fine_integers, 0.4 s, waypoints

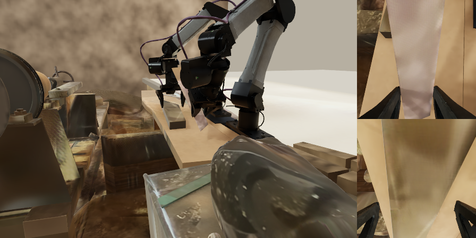R 180 -214 65, 1 12 -99, -100 -6 -1, 89. L 147 98 95, 9 -57 -82, -99 -13 -2, 37. Camera 356 782 263, -19 -95 -25, -98 20 -1
17951,-21390,6454,-22174,20867,1229,8863,14674,9822,9487,20031,-17675,6529,3669

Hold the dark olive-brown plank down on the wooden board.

18043,-19654,6559,-20509,21591,2315,8955,14644,9744,9452,19993,-17656,6598,0
